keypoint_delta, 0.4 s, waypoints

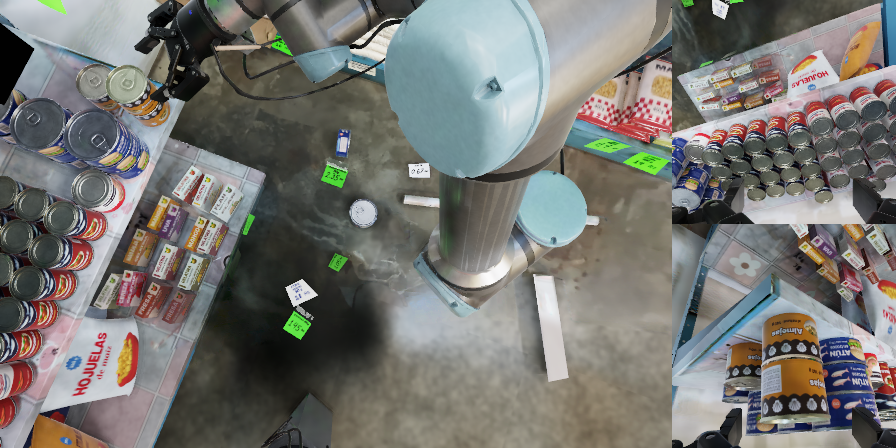R -311 649 359, -82 48 -31, 34 -2 -94, 88. L -406 423 -144, -37 88 30, -64 0 -77, 87. Camera 1340, 0 99 17, 100 0 0

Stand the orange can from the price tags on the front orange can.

R500478501500500500500501500 L500500500497500497503500503
